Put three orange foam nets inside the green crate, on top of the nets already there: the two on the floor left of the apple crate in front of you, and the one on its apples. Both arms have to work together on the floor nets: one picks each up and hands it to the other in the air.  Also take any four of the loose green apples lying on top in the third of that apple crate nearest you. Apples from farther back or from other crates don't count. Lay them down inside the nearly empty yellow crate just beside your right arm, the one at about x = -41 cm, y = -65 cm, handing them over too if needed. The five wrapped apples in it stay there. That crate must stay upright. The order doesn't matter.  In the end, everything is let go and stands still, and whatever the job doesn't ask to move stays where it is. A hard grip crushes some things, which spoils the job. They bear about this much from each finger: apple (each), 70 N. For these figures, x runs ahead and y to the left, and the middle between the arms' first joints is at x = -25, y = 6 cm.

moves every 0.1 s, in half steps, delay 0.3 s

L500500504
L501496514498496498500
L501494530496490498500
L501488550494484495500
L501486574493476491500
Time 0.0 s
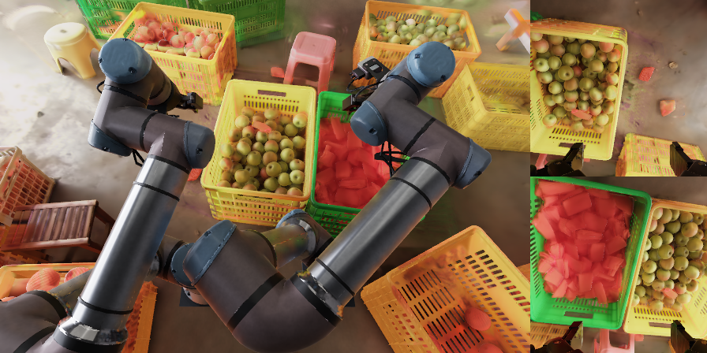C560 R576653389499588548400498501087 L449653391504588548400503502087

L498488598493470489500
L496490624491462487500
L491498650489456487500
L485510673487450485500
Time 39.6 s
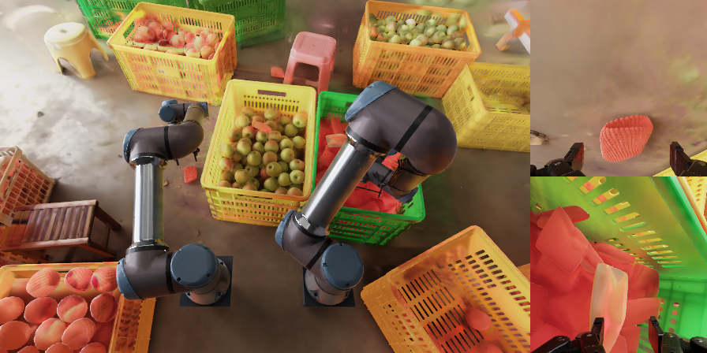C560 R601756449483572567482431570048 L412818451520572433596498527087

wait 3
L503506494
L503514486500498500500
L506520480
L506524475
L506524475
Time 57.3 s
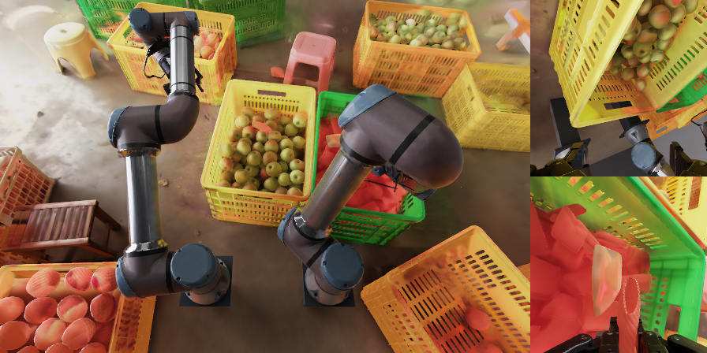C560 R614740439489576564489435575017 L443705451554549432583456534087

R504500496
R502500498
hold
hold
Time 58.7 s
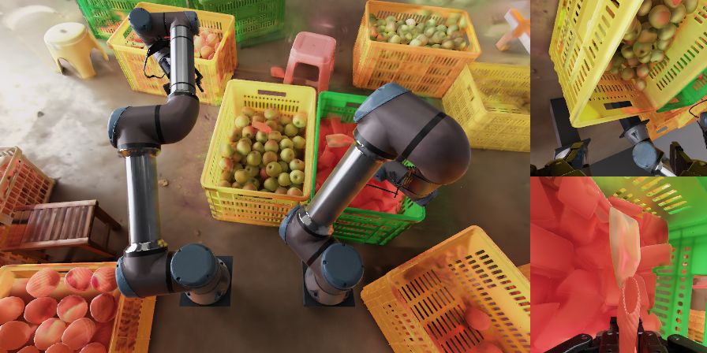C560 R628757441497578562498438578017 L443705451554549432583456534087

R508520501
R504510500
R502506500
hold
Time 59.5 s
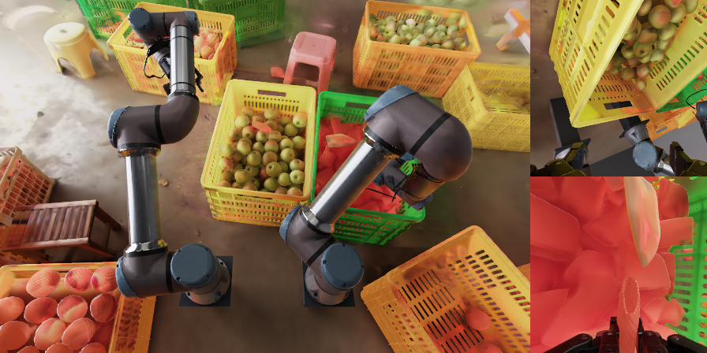C560 R632766441501579561501439579017 L443705451554549432583456534087

R500498500500500500522
R500498500500500500522
R499494490500500500515
R500492478
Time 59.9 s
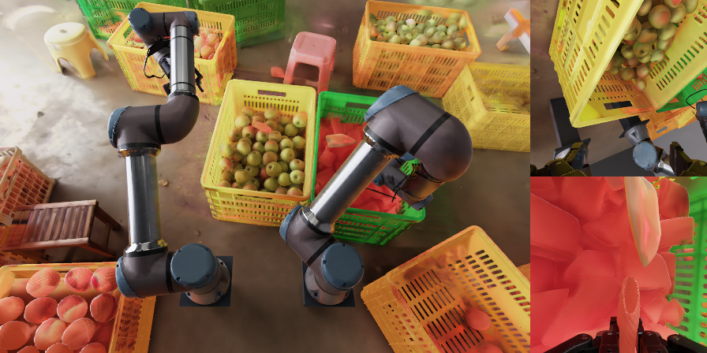C560 R632766441501579561501439579024 L443705451554549432583456534087

R499488466
R498486460
R498486460
R498488460
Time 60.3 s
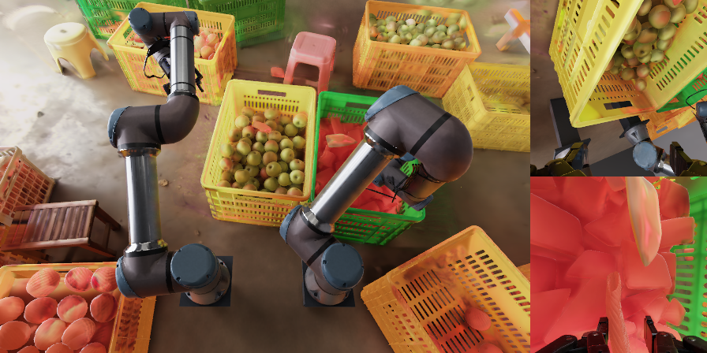C560 R632765440501579561502439579039 L443705451554549432583456534087

R499488464
R499480474502500498525
R500470482502500498525
R499460490500500500525
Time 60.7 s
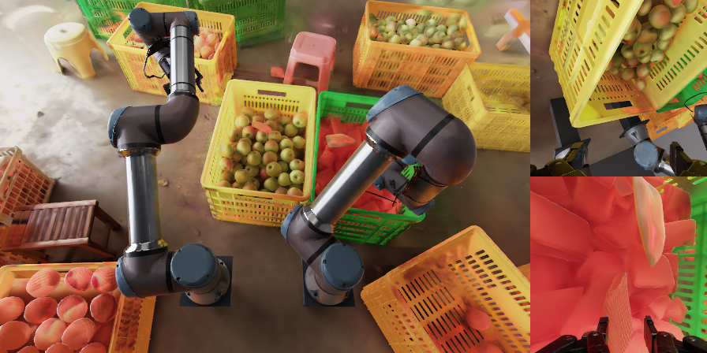C560 R632764435501579561502439579039 L443705451554549432583456534087

R498454496500500500525
R498452498500500500512
R498452498
R500464500
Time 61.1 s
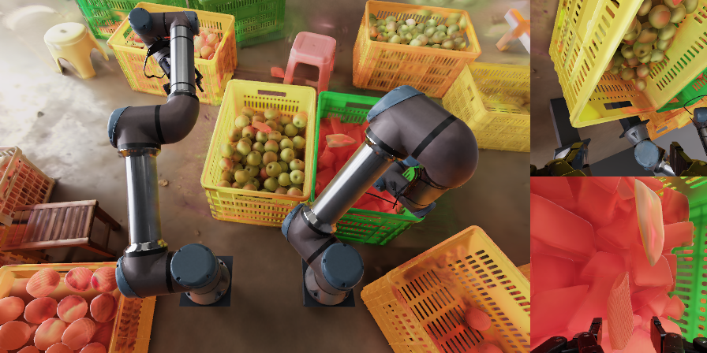C560 R632760433501579561501439579064 L443705451554549432583456534087

R500474500
R500486500
R500492500
R500496500
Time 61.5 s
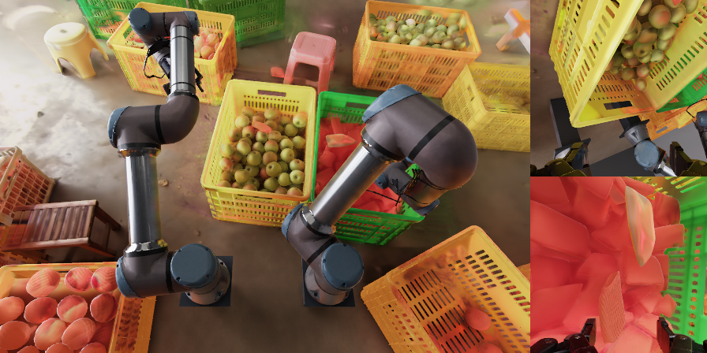C560 R632755433501579561502439579064 L443705451554549432583456534087

hold
hold
hold
hold
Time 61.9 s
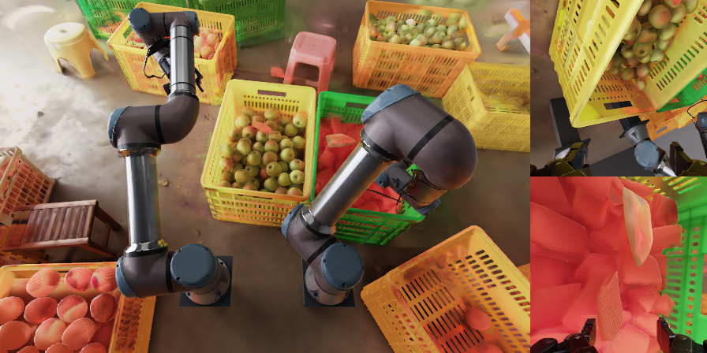C560 R632754433501579561501439579064 L443705451554549432583456534087

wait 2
R493500505498496498500
R476496522495486493500
R447490545491468487500
R413482572484448480500
R374472594481428472500
R335460611475410465500
R296444617474394459500
R264430612472382455500
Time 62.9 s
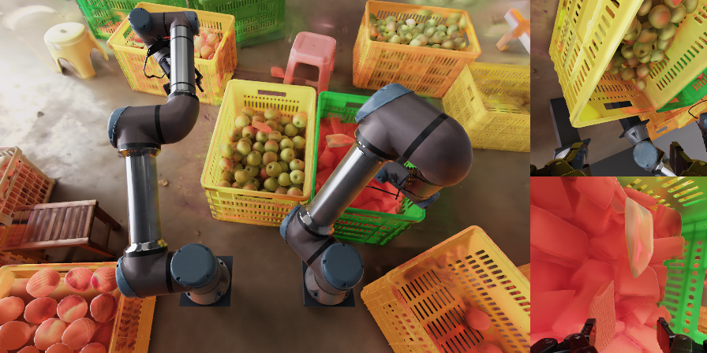C560 R625753438497582558486443581064 L443705451554549432583456534087

R309440582479406466500
R292430570479400464500
R282422555481398464500
R261410541481390464500
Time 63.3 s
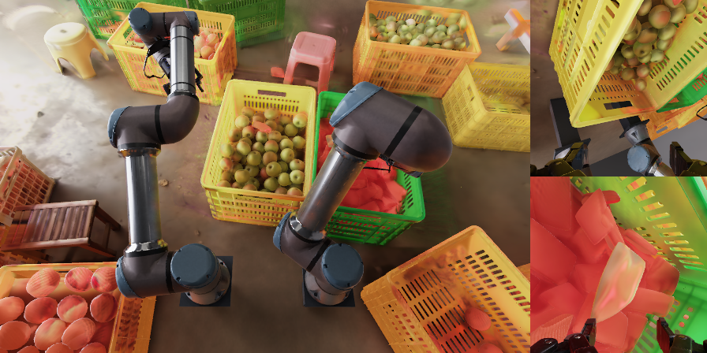C560 R601747452488589545444457571064 L443705451554549432583456534087

R310426528485412470500
R312422514487414473500
R327426501488420475500
R342430495488426477500
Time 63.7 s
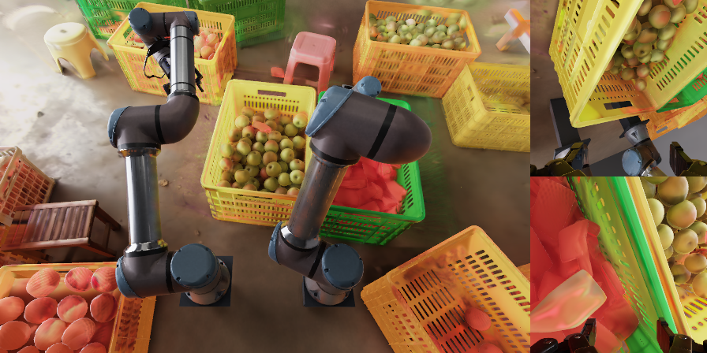C560 R575738459485594532414472543064 L443705451554549432583456534087

R372442492492442483500
R412458493493460487500
R448474495497476494500
R472486497498488496500
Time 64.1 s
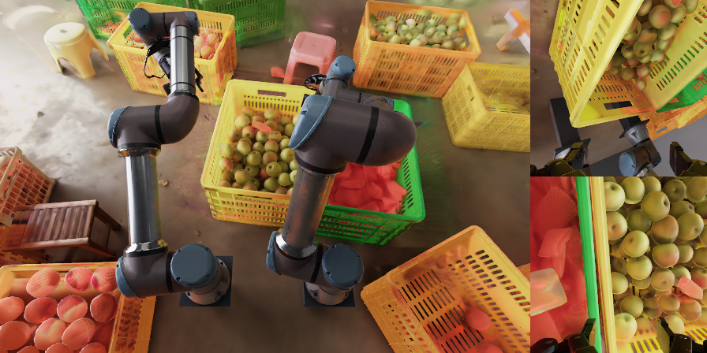C560 R555730459486597522403483514064 L443705451554549432583456534087

R486492501500494498500
R494496501
R496496502
hold
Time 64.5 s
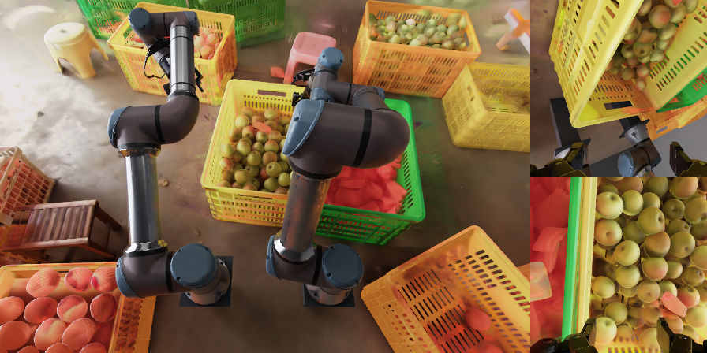C560 R549727458487597519401486505064 L443705451554549432583456534087

hold
hold
R495508506498494498500
R478528520497480494500
